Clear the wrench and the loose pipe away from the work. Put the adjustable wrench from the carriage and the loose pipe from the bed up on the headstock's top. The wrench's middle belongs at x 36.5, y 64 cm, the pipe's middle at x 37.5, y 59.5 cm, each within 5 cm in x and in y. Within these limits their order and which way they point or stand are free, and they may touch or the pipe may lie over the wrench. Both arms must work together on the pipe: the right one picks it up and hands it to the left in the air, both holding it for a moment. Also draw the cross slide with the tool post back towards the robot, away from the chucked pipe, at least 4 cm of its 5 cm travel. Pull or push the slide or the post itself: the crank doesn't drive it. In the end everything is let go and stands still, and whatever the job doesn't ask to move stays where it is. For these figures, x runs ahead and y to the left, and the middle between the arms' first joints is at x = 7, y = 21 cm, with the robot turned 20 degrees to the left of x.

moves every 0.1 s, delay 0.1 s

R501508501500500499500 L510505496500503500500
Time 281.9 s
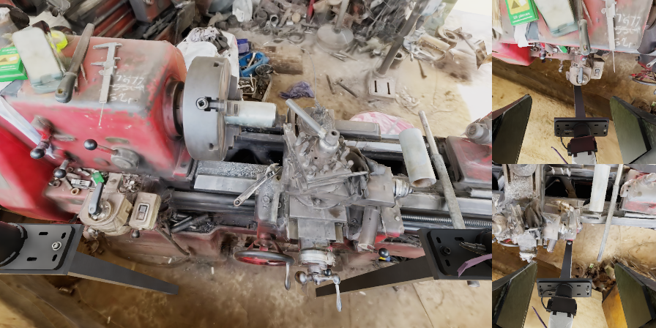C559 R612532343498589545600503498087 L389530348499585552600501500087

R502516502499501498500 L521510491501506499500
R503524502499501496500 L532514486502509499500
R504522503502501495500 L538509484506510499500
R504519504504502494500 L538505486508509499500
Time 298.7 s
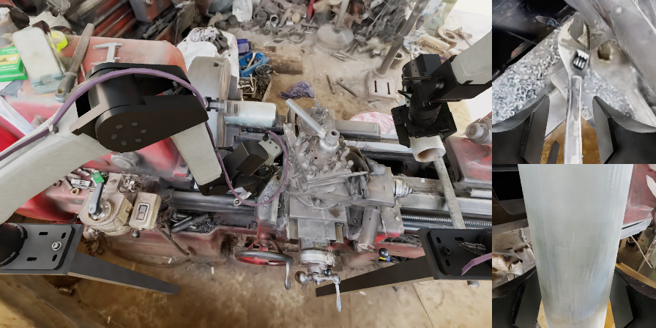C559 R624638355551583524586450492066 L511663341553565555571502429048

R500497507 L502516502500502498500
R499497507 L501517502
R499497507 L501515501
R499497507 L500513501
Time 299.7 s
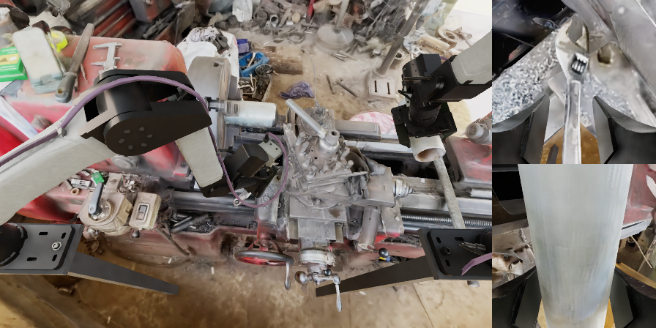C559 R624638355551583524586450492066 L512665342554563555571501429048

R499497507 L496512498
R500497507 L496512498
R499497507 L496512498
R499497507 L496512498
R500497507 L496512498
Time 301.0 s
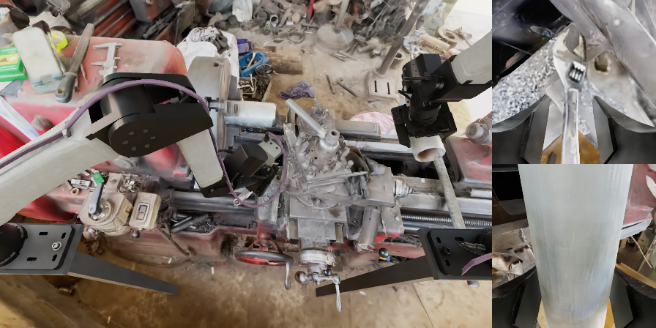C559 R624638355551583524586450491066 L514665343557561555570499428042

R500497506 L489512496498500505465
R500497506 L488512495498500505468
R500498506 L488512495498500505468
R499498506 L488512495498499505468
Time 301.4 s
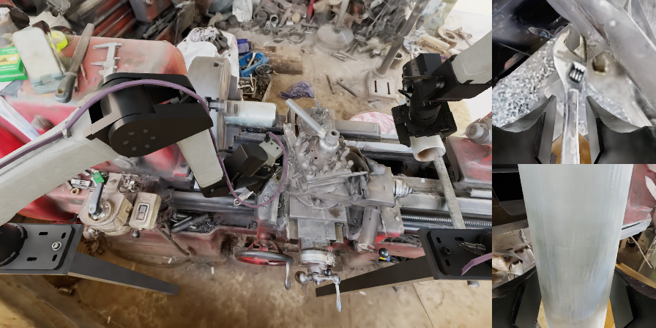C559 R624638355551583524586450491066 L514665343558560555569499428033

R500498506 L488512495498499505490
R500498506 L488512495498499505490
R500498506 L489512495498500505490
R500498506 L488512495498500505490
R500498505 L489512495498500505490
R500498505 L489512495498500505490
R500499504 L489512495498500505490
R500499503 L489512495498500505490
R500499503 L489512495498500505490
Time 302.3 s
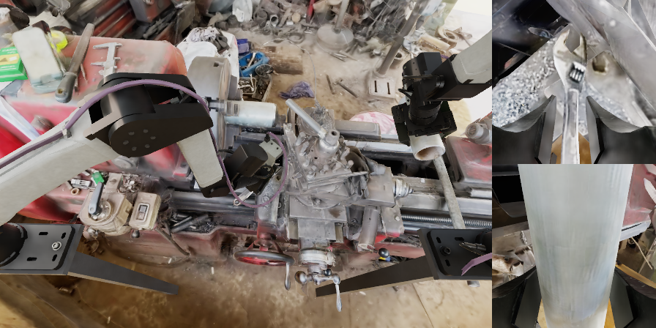C559 R624638356551582525586450491066 L514665343558560555569499428033

R500499502 L488504496498499505490
R500499502 L488496496498499504490
R500499502 L481483492498499504490
R500499502 L475470487498498504490
R500499502 L472457480498497504490
R500499502 L479446478499497502490
L490432476501497498490
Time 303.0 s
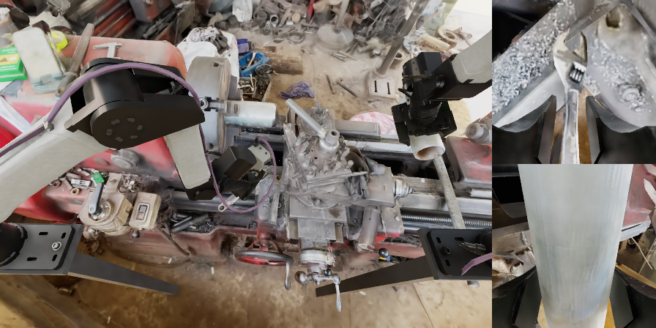C559 R624637356551582525586450491066 L501664336551569551569503428033

L504420476504497494490
L518430487506497490490
L522427488506498488490
L517426484506498488490
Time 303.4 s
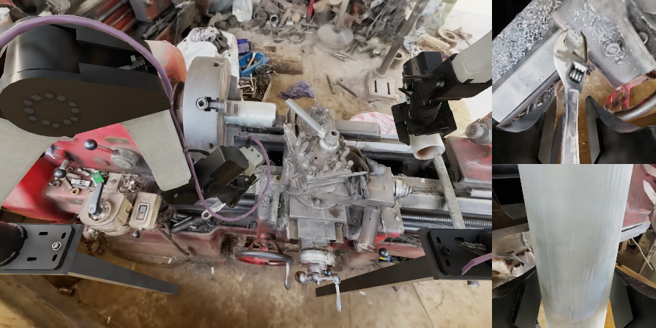C559 R624637357551582526586450490066 L495652326549572550568505427033

L511437488505497491490
L516450495505497490490
L518465505504496491490
L512473506504496493490
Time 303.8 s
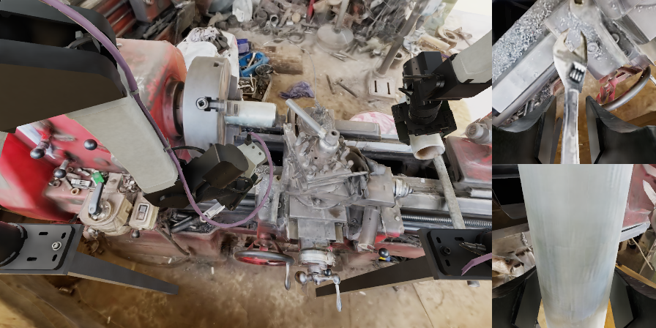C559 R624637357551582526586450490066 L497640321552569550566503425033

L512473507504496493490
L513472507504496492490
L514471508504496492490
L514471508504497491490
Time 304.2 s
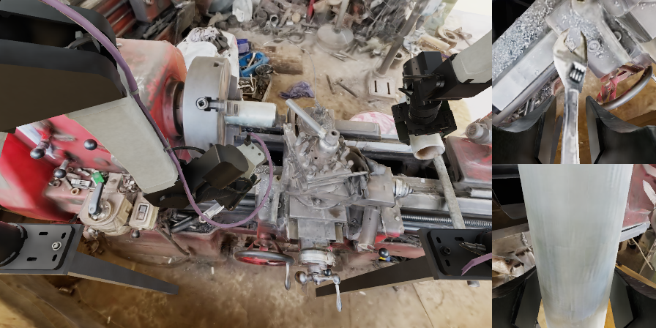C559 R624637357551582526586450490066 L496641321551570550567504426033

L514471508504497491490
L515471507504497491490
L515471507504497491490
L515471507504497491490
L515471507504497491490
L515471507504497491490
L515471507504497491490
L515472507504497491490
L514475507504498492490
L511482505503498494490
L508489503502499496490
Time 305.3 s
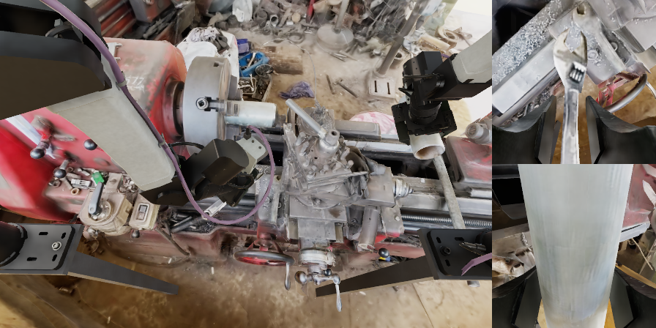C559 R624637357551582526586450490066 L498636322552567553569503428033

L507490502502499496490
L508490502501500496490
L508490502501500496490
L508490501501500496490
L508490501501500496490
L508490502501500496490
R497494500 L502479500502497496490
R495487500 L497468498502494496490
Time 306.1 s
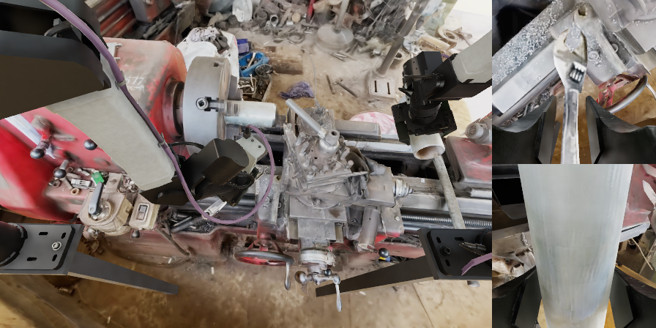C559 R624637357551582526586450490066 L498636322552567553570503428033

R491476500501500501490 L488450494502489496490
R488468498 L483438492502486497490
R484465496499499501490 L476435490502483498490
R482466494497499502490 L469438490502481500490
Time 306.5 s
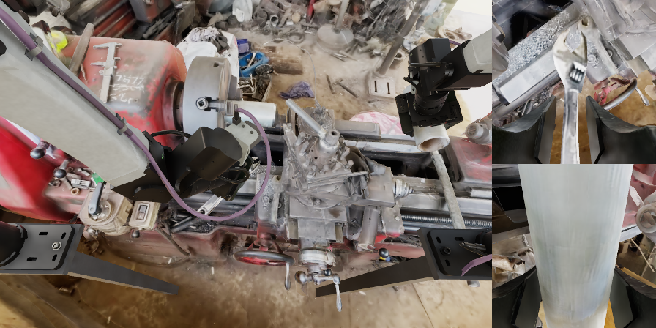C559 R622629359551581530586451488066 L495620321551562559576500435033

R483469491496499502490 L460446492501480503490
R484470489495500502490 L453451494500480506490
R484470488494500502490 L448454503499481507490
R484469489494500502490 L446455509500482507490
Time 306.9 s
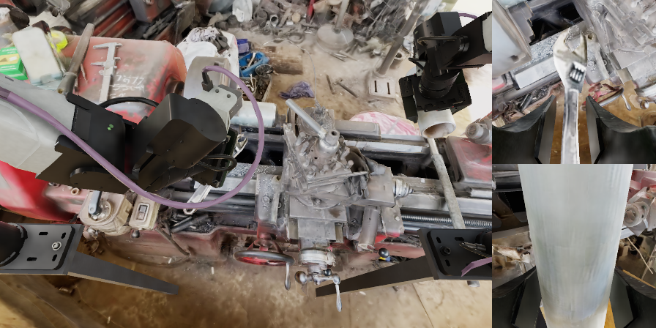C559 R618617360549581532587452488066 L487599318543559568586497449033

R484468491495500502490 L447457521500485506490
R484467491496500502490 L448457531501487505490
R485471491496500502490 L455464536501491504490
R486474491495500502490 L464471533501496504490
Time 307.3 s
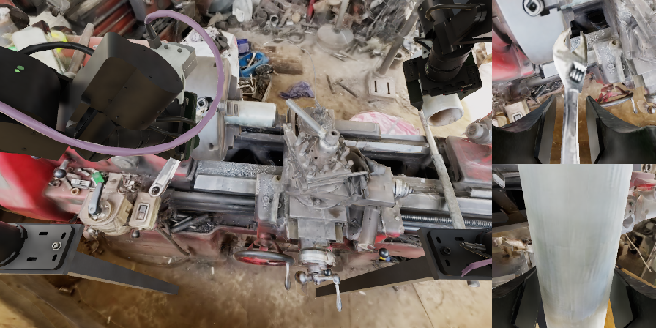C559 R613605361548581533588453488066 L470585325530560574593499463033

R488478491495500502490 L472477529500501504490
R488479491495500502490 L477479529499504504490
R488478491495499502490 L480478531499505502490
R487477492496499502490 L482476532500506501490
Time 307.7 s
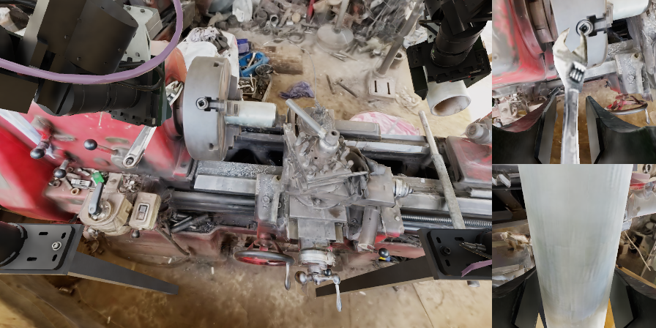C559 R611597361547582533588454488066 L458581335522561576596502471033

R486475493496499502490 L484476533501507500490
R486475493497499502490 L486476533501507499490
R486476493496499502490 L487475534501507499490
R487476492496500502490 L488476536502506498490
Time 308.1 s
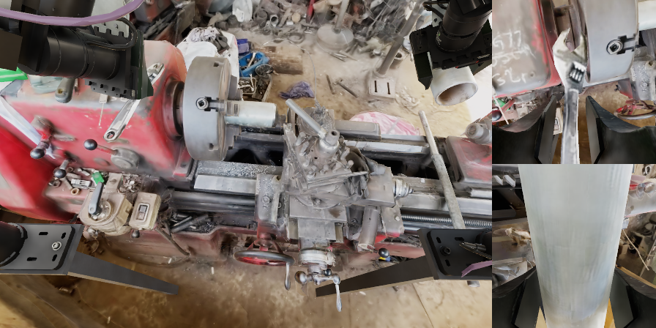C559 R608590361546582534589455489066 L449578345520563575596502472033

R487476492496500502490 L488479538502505499490
R487476492496500502490 L488484538501504499490
R485476491496499503490 L489489540501503499490
R484476491496499503490 L489489542501502499490
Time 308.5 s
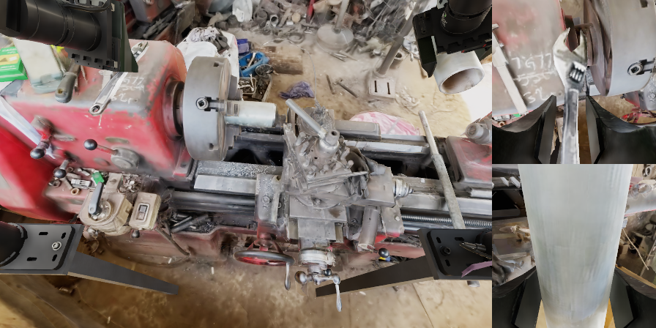C559 R605583362545582535589456489066 L441574356518562576597502475033

R483477490496499504490 L490489544502501499490
R482478490496499504490 L491490547503499498490
R481479489496499505490 L491491548504497498490
R479480488495499506490 L491493550505495497490
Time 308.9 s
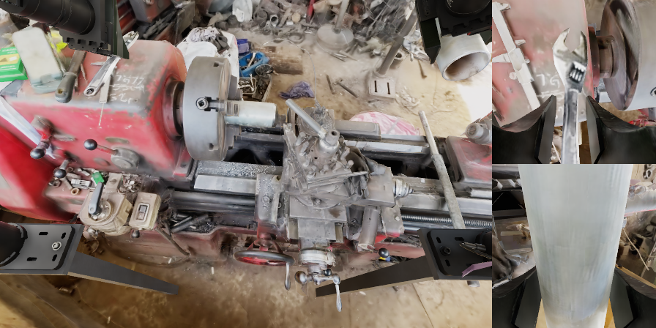C559 R601575362544582536590457489066 L433574367513565575598503481033

R477481488495499507490 L491493553506494497490
R476482488495498507490 L490492555507492497490
R475485487494498507490 L490492557508491497490
R471487486494498508490 L490500553508491497490
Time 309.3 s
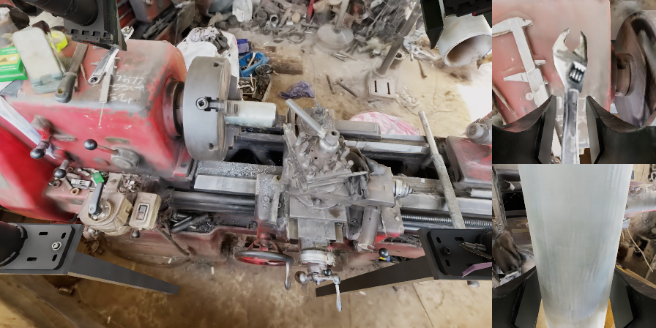C559 R596567363540583538591461489066 L427578378505567574599503490033

R468487485493498510490 L489509550508491497490
R472493487493498509490 L493508539507493498490
R469496486492498510490 L497513530507496498490
R465499485491498510490 L502514525508498497490
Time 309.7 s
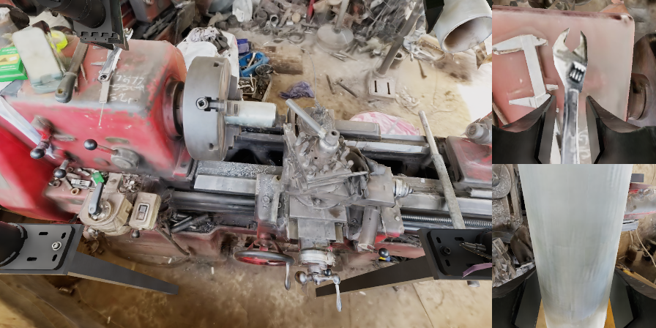C559 R588559362533585541594468490066 L422585388498567574600504499033

R458500484490497512490 L503514522509499497490
R453502486490497513490 L502519516507499498490
R451508486489497514490 L500520512505499499490
R450514486488497514490 L501517513505499498490
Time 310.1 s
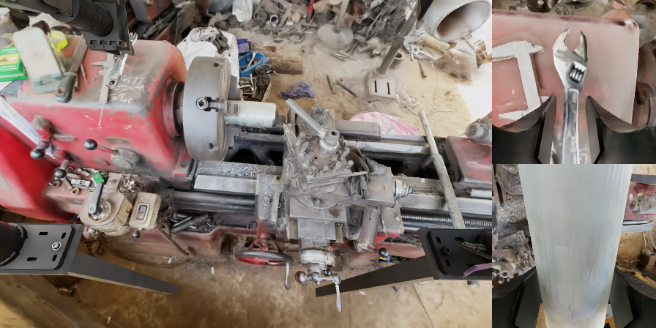C559 R577553359524587544597477492066 L423591391499565576600503500033

R450518484487497515490 L501509513505499498490
R449518485488497515490 L501504513505499498490
R447517485489496516490 L501500512505499498514
R446515486489496516490 L501501510504500499509
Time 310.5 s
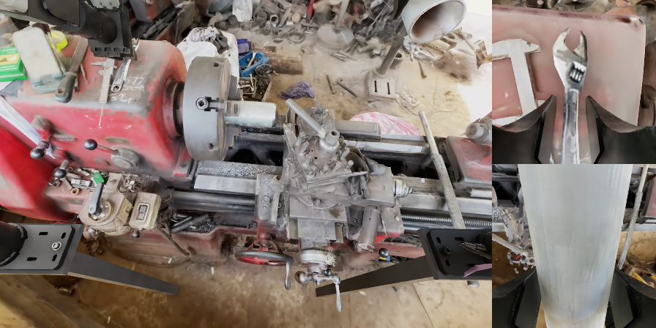C559 R567553357514590542599487495066 L423594391498564577600502500033

R444515487489496517490 L500502509503500499508
R443514489490496518490 L499505506
R442514489490496518490 L499496504
R440514490491496519490 L499485502
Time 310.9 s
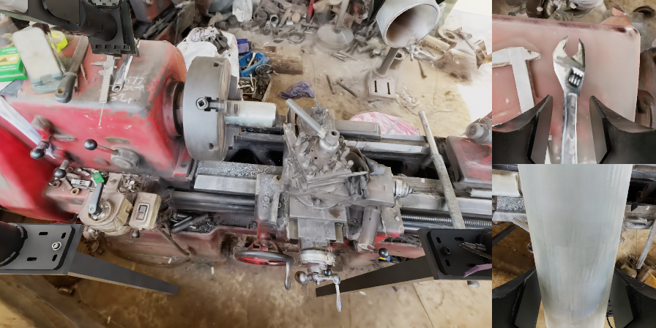C559 R554553353501592540600500498066 L423592393499561579600501500041

R440513492492496519490 L501472499499500498500
R442511493492495518490 L504457496498501497500
R447511494492495517490 L506450496499501496500
R447511495492495517490 L516455489495503491507
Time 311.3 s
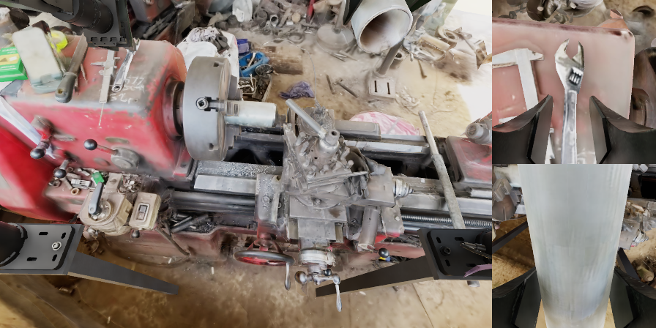C559 R543553350491592539599510499066 L423585393499561579600501501041

R444510494492495518490 L525467480489505487507
R447509494493495517490 L526481477486505487506
R443509493493494518490 L532483472484507485508
R440508492493494519490 L537482469483508483508
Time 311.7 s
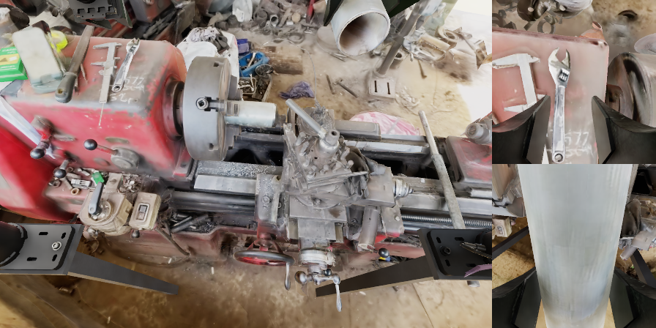C559 R535554349483591538598519500066 L427574391504564577600492501047

R446509494493494517490 L534482472486508484505
R443509493492493518490 L536478472486508483508
R441509492492493518490 L538477469485508481508
R446508493492493517490 L534479473487507483505
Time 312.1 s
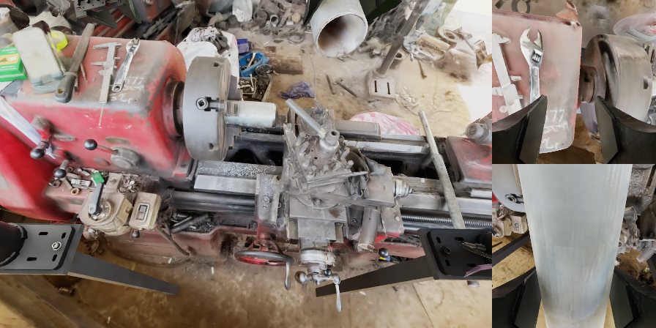C559 R527553348475589538596527501066 L435569386517571569598478499055

R442507492493492519490 L537477471487508482507
R439505491493492520490 L538476468485508481507
R443505492494493519490 L534476472487507484506
R440506491493492519490 L536474471487508482508
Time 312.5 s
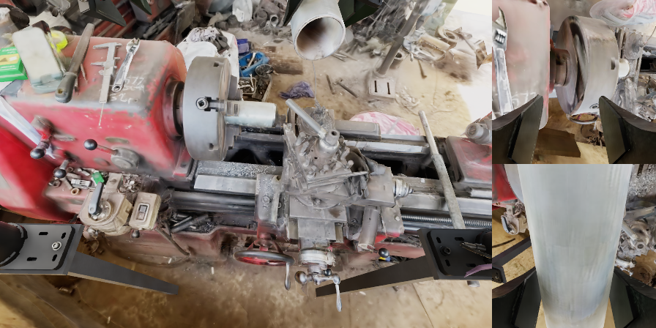C559 R520553347468587537594534502066 L442565381528574561594466498062

R438508489492491520490 L538474468485508481508
R443509490492491518490 L533478471486508483505
R440507489493491519490 L536475470486508482508
R438506488493490520490 L538475468485509481507
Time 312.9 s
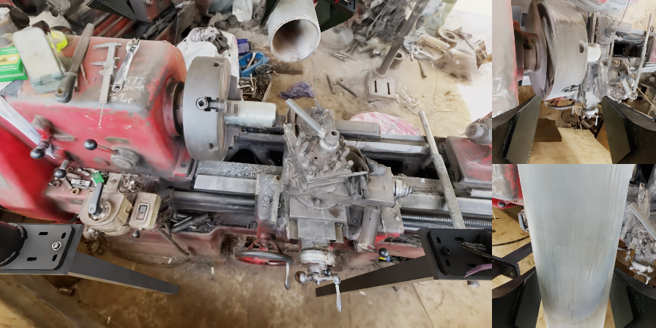C559 R511553346460584536591542503066 L451559376542573554588452498068

R442506489493491519490 L533478471486508484505
R441506489493490520490 L534477470485508483508
R442506488493490520490 L533478471485508483508
R443506488493490519490 L532479472485508484505
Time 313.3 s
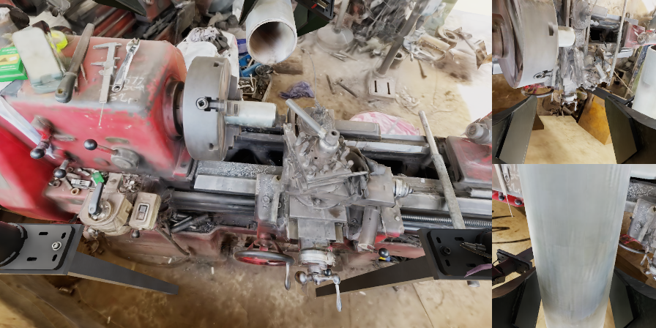C559 R502553344452580536587550503066 L460552370555570545579438499078

R450506488493490517490 L525484477488507487500
R452505488494489516490 L522486479489506489507
R454504488494489516490 L520489481489506490507
R455503489494490516490 L520488481490506490506
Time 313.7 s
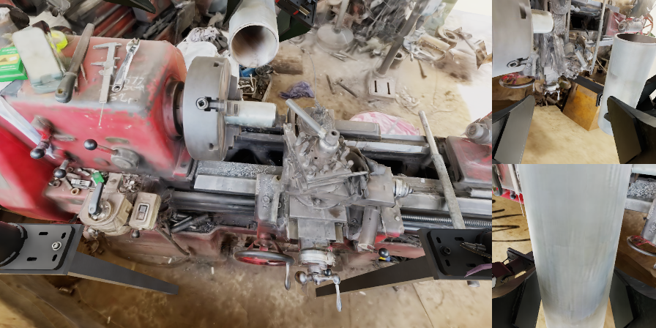C559 R496553344448578535584555503066 L466549366564567538572431502083

R456504489494489516490 L519488483491506491500
R457504488494489515490 L517489484491506491500
R458504488495489515490 L516489485492506492500
R459504488495489515490 L515489486493506492500
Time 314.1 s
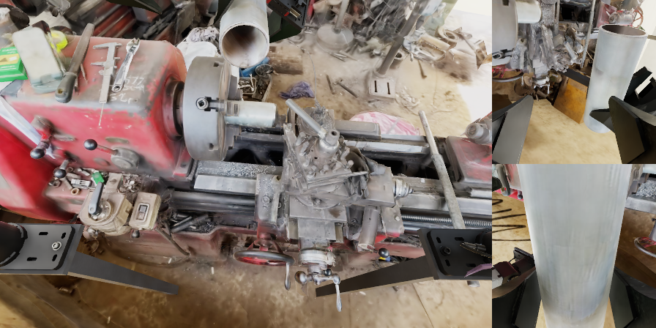C559 R493553344445576535582558503066 L469547363567565534568427505085

R459503487495489515490 L515489487493506492500
R460502488495489514490 L515489487494506493500
R462502488495489514490 L513491489495506494500
R464502489495489513490 L511492491496505495500
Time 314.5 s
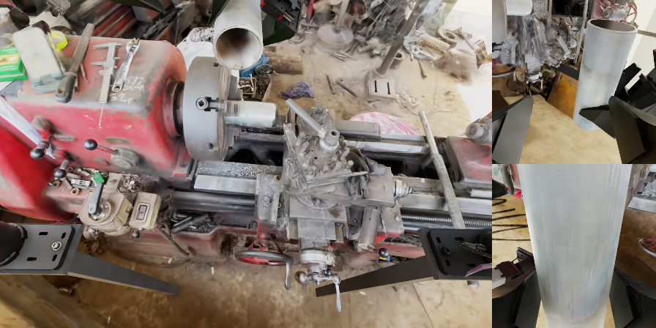C559 R491554343444575535580559503066 L471546362570564531565425507085

R465501489495489513490 L509493492496505496500
R466501489495489513490 L508494493497505496500
R466501489495489513490 L508494493497505496500
R466501489496488513490 L508495493497505496500
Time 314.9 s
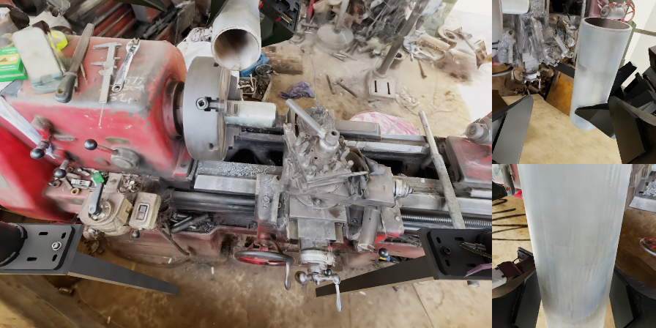C559 R490554343443575535580560503066 L472545361571563531565424507085

R466501489496488513490 L508496493497505496500
R467501489496488512490 L508495493497505496500
R467501489495488512490 L508496493497505496500
R467501489495488512490 L508496493497505497500
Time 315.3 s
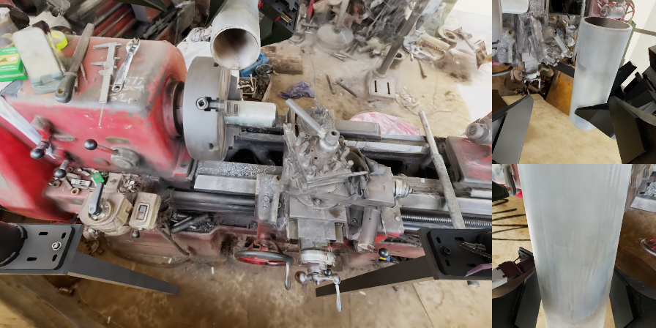C559 R490554343443574535580560503066 L472545361571563530564424507085

R467501489495489512490 L508496493497505497500
R468500489496489512490 L508496493497505497500
R468499489496489512490 L508496493497505497500
R468499489496489512490 L508496493497505497500
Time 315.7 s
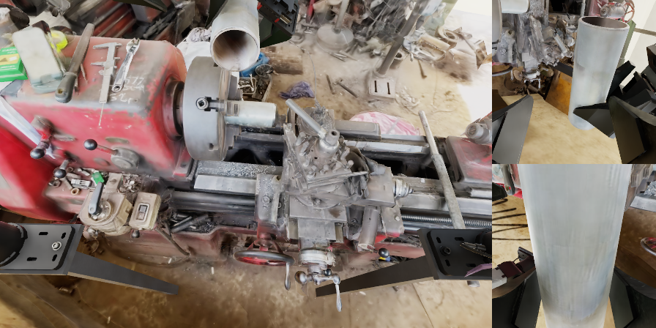C559 R490555343443575534580560503066 L472545361571563530564424507085

R468499489496489512490 L506498494496504497500
R468499489496489512490 L504502495496503498500
R468499489496489512490 L502505497496501500500
R469498489496489512490 L501506498497501500500
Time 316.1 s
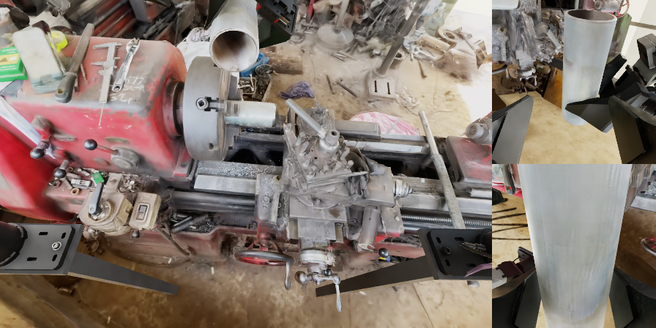C559 R490555343443575534580560503066 L474542360575561528562422505085

R474494490497490512490 L500506498497500501500
R479489491498492511490 L500506499497500501500
R484485493499493511490 L500506499497500501500
R486485495499494510490 L500506499497500501500
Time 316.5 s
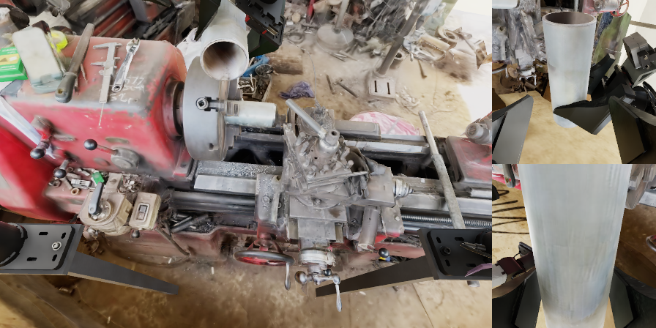C559 R485558342440574530578562504066 L474542360575560528562421505085

R487486494499494509490 L500506499
R487487493498494509490 L500506499
R487487494498494509490 L500505499
R487487494498494509490 L500504499
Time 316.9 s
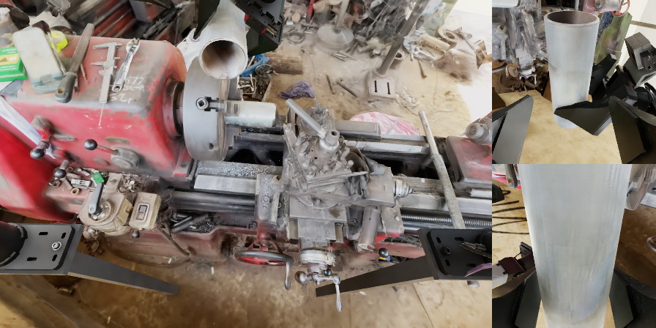C559 R485558342439574530578562505066 L474543360575561527562422505085

R487487494498494509490 L500504499
R487487494499494509490 L500503500
R487487494499494509490 L500502500
R488488494499495508490
